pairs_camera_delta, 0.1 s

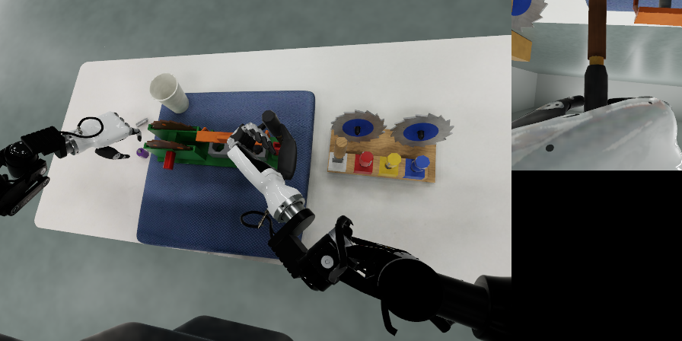R 31 -81 538, 30 -76 57, -94 -12 33, 23, tips -36 123 221, -31 163 205, -40 120 159, -60 125 150, -80 130 142. L -336 -63 821, 40 37 84, 58 -81 9, 45, tips 36 112 226, 30 175 207, 41 123 159, 61 128 151, 82 135 145. Camera 745, -20 -25 -95

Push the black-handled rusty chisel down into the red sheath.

R: position x=-2 y=-4 z=+3 rotation rx=+0.6 ry=-1.5 rz=+3.8 grip=-23 thumb thumb_x=+0 thumb_y=+0 thumb_z=+0 index index_x=+0 index_y=+0 index_z=+0 | L: grip=-2 thumb thumb_x=+0 thumb_y=+0 thumb_z=+0 index index_x=+0 index_y=+0 index_z=+0
